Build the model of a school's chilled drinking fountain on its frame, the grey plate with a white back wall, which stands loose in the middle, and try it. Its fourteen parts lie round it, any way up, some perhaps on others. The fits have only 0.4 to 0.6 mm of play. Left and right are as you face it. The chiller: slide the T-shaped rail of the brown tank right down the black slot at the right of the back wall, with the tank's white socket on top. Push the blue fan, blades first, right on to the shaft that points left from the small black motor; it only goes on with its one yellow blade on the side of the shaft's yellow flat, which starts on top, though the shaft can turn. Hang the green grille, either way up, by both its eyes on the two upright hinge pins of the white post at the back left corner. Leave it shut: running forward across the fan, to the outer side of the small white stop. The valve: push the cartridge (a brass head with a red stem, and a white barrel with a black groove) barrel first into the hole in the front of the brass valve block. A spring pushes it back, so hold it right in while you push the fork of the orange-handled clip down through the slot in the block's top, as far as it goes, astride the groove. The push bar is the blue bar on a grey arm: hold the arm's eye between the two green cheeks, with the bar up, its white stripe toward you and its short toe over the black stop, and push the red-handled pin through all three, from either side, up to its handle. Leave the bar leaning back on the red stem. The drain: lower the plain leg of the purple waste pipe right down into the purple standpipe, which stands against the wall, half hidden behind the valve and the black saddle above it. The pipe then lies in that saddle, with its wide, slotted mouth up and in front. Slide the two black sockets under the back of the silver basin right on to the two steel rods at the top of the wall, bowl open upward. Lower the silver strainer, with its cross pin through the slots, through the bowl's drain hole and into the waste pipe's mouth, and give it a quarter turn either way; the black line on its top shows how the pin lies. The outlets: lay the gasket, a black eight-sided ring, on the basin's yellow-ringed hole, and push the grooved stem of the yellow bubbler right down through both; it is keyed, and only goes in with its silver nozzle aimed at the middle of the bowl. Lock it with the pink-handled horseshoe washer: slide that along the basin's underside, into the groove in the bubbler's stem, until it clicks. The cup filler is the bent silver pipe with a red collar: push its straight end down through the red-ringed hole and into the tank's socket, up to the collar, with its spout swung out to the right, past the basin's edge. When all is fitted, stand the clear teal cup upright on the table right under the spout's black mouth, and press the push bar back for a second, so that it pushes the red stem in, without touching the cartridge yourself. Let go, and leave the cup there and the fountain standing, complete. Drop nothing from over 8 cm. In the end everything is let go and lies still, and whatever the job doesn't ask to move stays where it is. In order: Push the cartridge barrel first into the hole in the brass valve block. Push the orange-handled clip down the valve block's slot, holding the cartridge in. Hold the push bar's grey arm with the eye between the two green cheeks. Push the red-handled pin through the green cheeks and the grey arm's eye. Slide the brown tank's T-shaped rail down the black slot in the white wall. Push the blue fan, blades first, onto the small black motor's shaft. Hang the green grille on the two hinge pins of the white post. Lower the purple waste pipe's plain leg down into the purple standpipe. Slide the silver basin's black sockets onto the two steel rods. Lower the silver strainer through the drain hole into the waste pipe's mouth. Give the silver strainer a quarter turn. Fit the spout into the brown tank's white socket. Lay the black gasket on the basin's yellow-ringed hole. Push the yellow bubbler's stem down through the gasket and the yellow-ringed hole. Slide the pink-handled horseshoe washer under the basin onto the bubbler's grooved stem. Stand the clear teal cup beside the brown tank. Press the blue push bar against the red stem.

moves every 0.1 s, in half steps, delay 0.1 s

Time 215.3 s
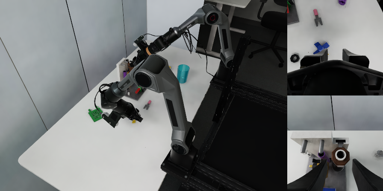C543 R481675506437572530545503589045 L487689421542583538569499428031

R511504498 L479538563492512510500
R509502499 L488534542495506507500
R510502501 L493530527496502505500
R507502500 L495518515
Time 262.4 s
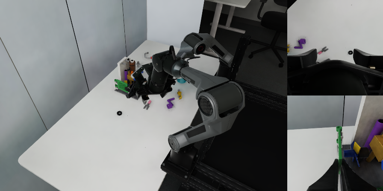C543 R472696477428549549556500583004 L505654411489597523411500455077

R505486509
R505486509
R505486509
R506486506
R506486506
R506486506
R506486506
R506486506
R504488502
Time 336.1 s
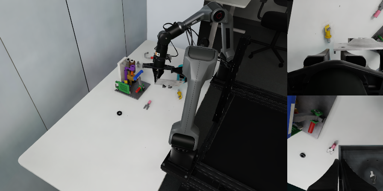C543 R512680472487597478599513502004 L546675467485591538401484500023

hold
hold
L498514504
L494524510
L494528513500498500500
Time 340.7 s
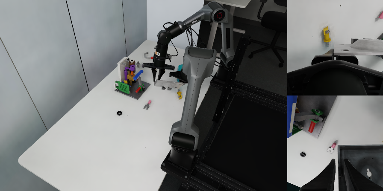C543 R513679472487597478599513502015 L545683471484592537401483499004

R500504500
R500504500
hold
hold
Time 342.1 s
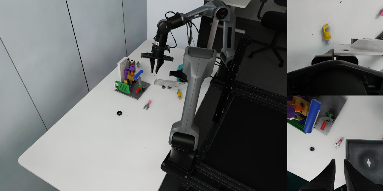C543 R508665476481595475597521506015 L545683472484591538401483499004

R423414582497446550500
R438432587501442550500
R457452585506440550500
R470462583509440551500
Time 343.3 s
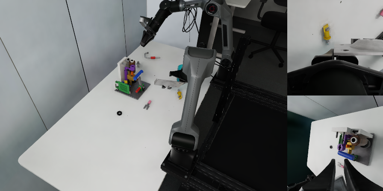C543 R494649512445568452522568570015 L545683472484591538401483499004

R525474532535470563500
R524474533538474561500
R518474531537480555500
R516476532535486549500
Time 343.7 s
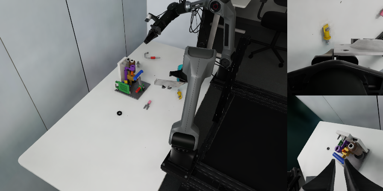C543 R499648518432555451484554583015 L545683472484591538401483499004

R511478526528490539500
R507480524523494531500
R504480514514498520500 L483496498499498503497
R502480508509500511500 L467494499499494505497
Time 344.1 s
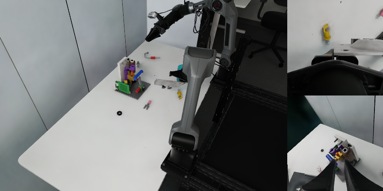C543 R501647522425548454471538588015 L545683472484591538401483499004

R500482504504500507500 L438480504502486511497
R499484503503500505500 L408466510504478514497
R499484503 L392452514508468518497
R499484503501500506500 L387442517512464521497
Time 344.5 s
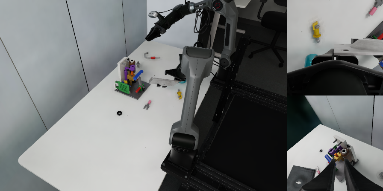C543 R501646523424548455470536588015 L536680473478589539403479492004

R499486503 L397434521519462521497
R500490500 L405430521524462521497
R500494500 L418428527530460520497
L428426531534460519497
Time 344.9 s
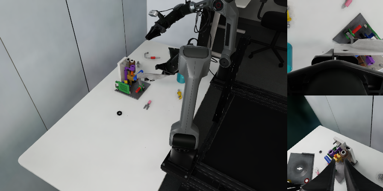C543 R501645523423546456470534589015 L520671477460582542409471471004

L437426535537462516497
L443428538539464515497
L445436541538466513497
L445444541535466512497
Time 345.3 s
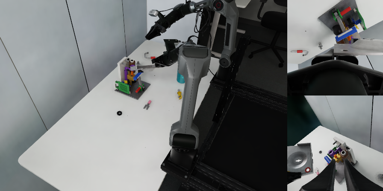C543 R501645523423546456470534589015 L513661482448570548418473450004

L436452542534466510497
L428458540532464511497
L417470540529462513497
L408482537526460513497
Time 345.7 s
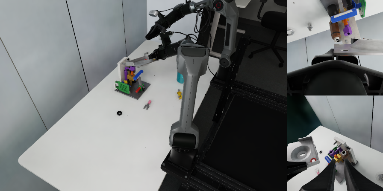C543 R501645523423546456469535589015 L504653491435556552430483431004

L415498533520464511497
L426512527515468510497
L450520525510474506497
L467524524508480502497
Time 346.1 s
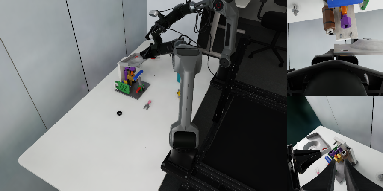C543 R501645523423546455469535589015 L492655498425548546444491418004

L487522521507486500497
L500522521506490499497
L510520517505492497497
L519518517504494495497
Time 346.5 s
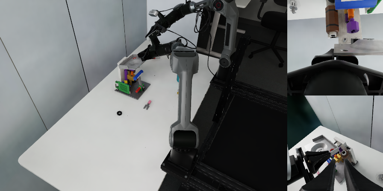C543 R501645523423546456469535589015 L490660503424547544448495415004

L523514512504496495497
L515506505
L506500499
L500500496
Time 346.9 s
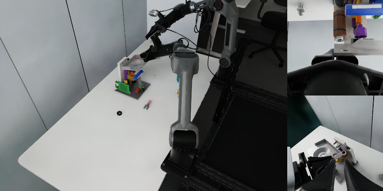C543 R501645523423546456469535589015 L493662506425548545448499414004

L499502494
L500502496
L500500496
L499500494
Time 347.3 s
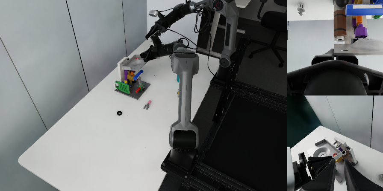C543 R501645523423546456469535589015 L493662506425548545449499414004

L500500496
hold
hold
hold
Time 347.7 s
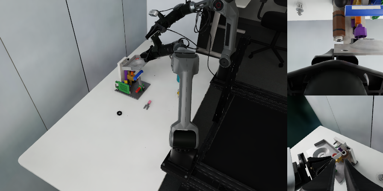C543 R501645523423546456469535589015 L493662505424548543450499413004

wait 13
R495474496508496498500 L499504503
R492448493514494496500 L499504505
R486438487521496488500 L499504503
R483438480524498481500 L499504503
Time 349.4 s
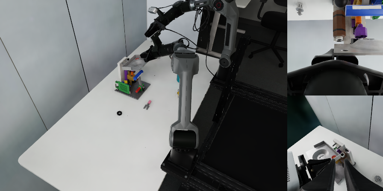C543 R500641524423547457469532590015 L493662506424548543450499413004

R482466473520502475500
R481494476516508472500
R485514479511508475500
R489520481509508481500
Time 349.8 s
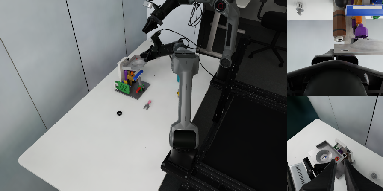C543 R497634519431561461470526592015 L493662506424548543450499413004

R490514492507506489500 L500500496
R493510500504506495500 L500498493
R494504506 L501498490
R494504506 L502496487
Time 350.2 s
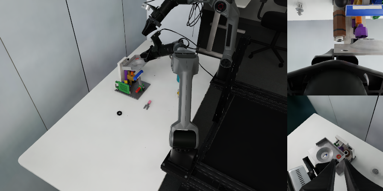C543 R496635517435566463473525593015 L493662506424548543450498413004

R494504506 L504492484499502498497
R494504506 L506490483
R496504505 L508486482
R498504501 L509484481501502497497
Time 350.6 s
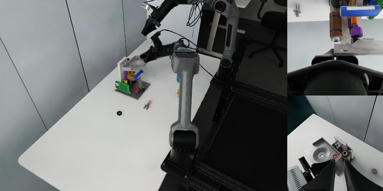C543 R496635518434566465474525594015 L493662503424549542450497413004

L512482477500504496497
L514480473500504496497
L516480472497506495497
L518482471497506495497
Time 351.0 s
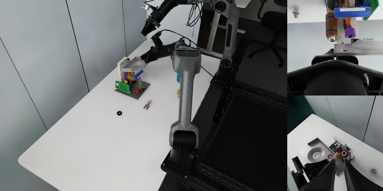C543 R495636518434567465475524594015 L494660499424551541450496413004

L521486469495508491497
L524488465492510491497
L529494462491514489497
L532498460488516488497
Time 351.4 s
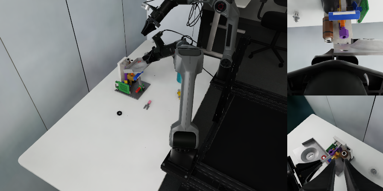C543 R495636518434567465475524594015 L497658493428555541448495415004

L541504460485520483497
L548510460483524480497
L559514463484530477497
L567518468483534475497
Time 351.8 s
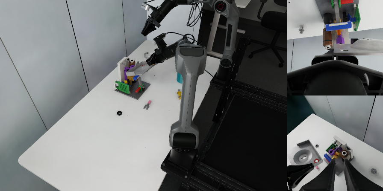C543 R495636518434567465475524594015 L502659486437565542440493421004

L574518475488538475497
L580518483489542474497
L584516493494544474497
L588512500498546473497
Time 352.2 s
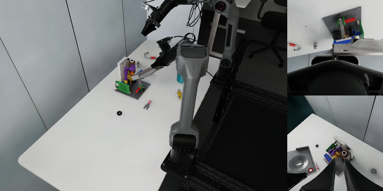C543 R496636518434567465475524594015 L513662480455577545425495434004

L586506505505544476497
L585500511510544478497
L582492517514542480497
L582486522518540480497
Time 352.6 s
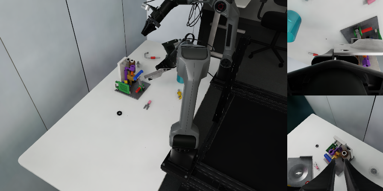C543 R496636518434567465475524594015 L525665480476582552412505453004

L578480526522538482497
L575476530528536484497
L567468535532532488497
L562462538536530490497
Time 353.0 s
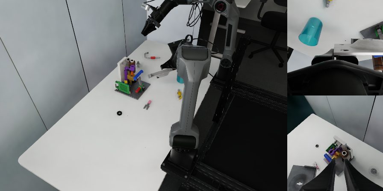C543 R496636518434567465475524594015 L536665483495579561405515472004

L551456540540524493497
L543452542543520494497
L530450543544514495497
L521448543544510500497
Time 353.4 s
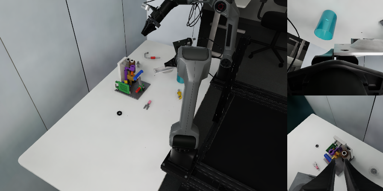C543 R496636518434567465475524594015 L543663487505570571403520486004

L509450543544504504497
L496454544543498507497
L478456541542490512497
L466456541542484512497
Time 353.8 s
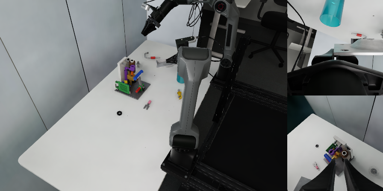C543 R496636518434567465475524594015 L545657494508554584402520497004

L454454536541478518497
L444454535539474519497
L434458529535468521497
L425460526534464522497
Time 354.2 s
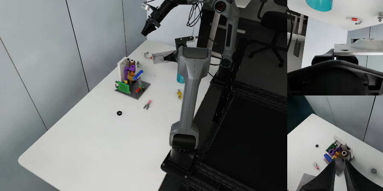C543 R496636518434567465475524594015 L540654500497539592401512491004

L420462521530460524497
L414462520529458525497
L411462515526454524497
L408466510523452524497
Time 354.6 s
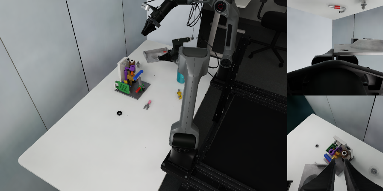C543 R496636518434567465475524594015 L529653503476528593403502474004

L409472502518450522497
L410478497514448520497
L414486495512448516497
L416492491509448516497
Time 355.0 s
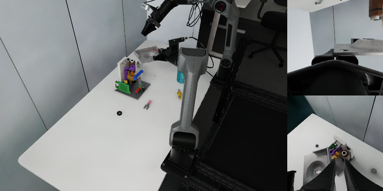C543 R496636518434567465475524594015 L516653505452520586412495452004

L441490490509462511497
L463484489507476508497
L480478489507486508497
L486476492507490508497
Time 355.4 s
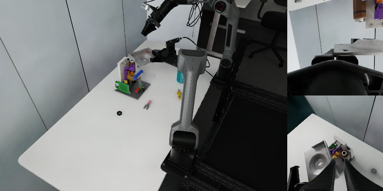C543 R496636518434567465475524594015 L509655505439518577421492439004

L488476491507492508497
L489476493506492506497
L490480494505494504497
L493486495504496502497
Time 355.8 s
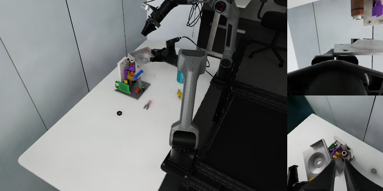C543 R496636518434567465475524594015 L508653504437516576423492437004

L496492498
L499494498
hold
hold
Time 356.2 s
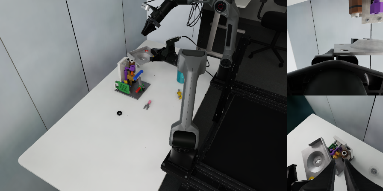C543 R496636518434567465475524594015 L507652504435514575424491436004

hold
L484506500502488499497
R501498502501498497500 L467516499502476499497
R499498503 L458526499501468497497
R500498500 L457540497498466497497
L462544499496470493497
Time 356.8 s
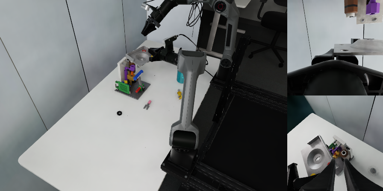C543 R496636518435567466475524594015 L503652504427512567432494427004

L468544500496474493497
L473540502496480493497
L476536502497482495497
L479532503497486495497
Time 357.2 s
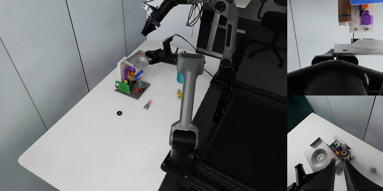C543 R496636518435568465475524594015 L500658505419515556442497418004

L479530503497488495497
L481528504498490497497
L481526504498492497497
L481522507499494498497
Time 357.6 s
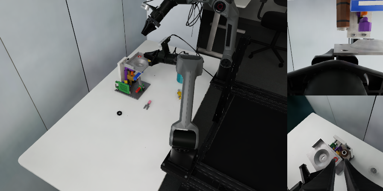C543 R496636518435568465475524594015 L498660505416517551448499415004

L479518508
L476514510
L475512508
L481512507
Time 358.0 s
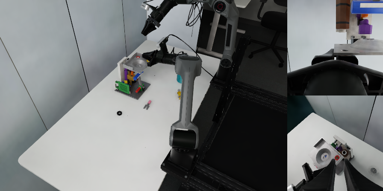C543 R496636518435568465475524594015 L495661506415518549450501413004

L488512507
L495514507
L498514508
L500514507
